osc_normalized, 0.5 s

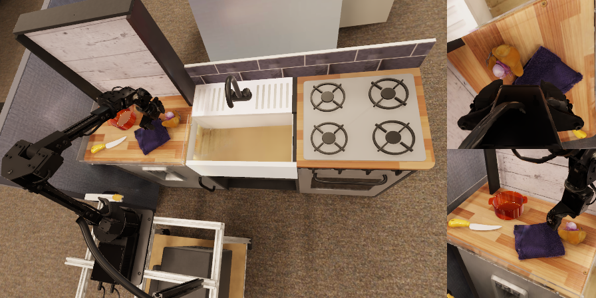R 319 -63 66, 7 14 -99, -93 37 -2, 51. Camera -1 -501 700, 31 30 -90, 10 -96 -28

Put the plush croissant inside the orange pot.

[0.047, -0.144, -0.072, 0.020, -0.010, -0.116, -0.99]
